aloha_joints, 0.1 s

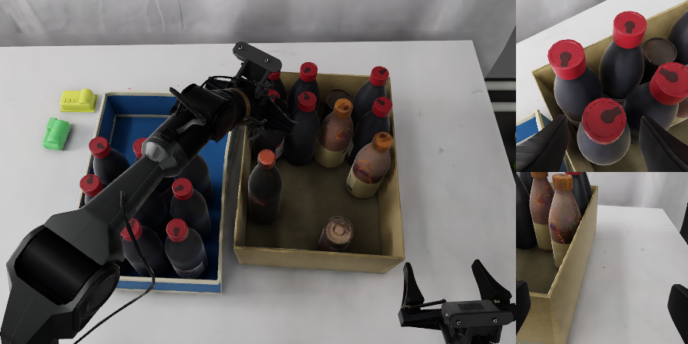R joints 4 2 1 -5 19 4, 180 -294 166, 97 2 -26, 3 -100 2, 100. L joints -33 119 -105 -3 36 2, 475 -32 203, 58 -40 -71, -57 -82 -1, 53. Camera -3 0 865, 46 -2 -89, -2 -100 1
[-0.568, 2.077, -1.833, -0.056, 0.634, 0.040, 0.54, 0.067, 0.029, 0.012, -0.091, 0.337, 0.077, 1.00]

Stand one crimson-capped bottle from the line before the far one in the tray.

[-0.568, 2.095, -1.838, -0.058, 0.588, 0.042, 0.54, 0.067, 0.029, 0.012, -0.091, 0.337, 0.077, 1.00]
